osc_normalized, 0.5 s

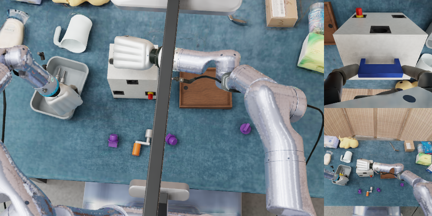R 460 113 192, 31 2 -95, -7 100 0, 69, tips 1 90 125, -10 149 141, -17 88 82, -34 80 76, -54 84 76. L 396 361 50, 53 54 -65, -44 -48 -76, 22, tips -10 101 118, 7 120 146, 12 80 78, 30 77 73, 48 81 67. Camera 2 -10 1221, 30 3 -95, 9 -100 0

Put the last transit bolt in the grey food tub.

[0.000, 0.000, 0.000, 0.000, 0.000, 0.000, 0.52, 0.000, 0.000, 0.000, 0.000, 0.000, 0.000, 0.000, 0.000, 0.000, 0.000, 0.000, 0.000, 0.000, 0.000, 0.000, -0.054, -0.200, 0.312, -0.167, -0.069, 0.068, 0.38, 0.000, 0.000, 0.000, 0.000, 0.000, 0.000, 0.000, 0.000, 0.000, 0.000, 0.000, 0.000, 0.000, 0.000, 0.000]
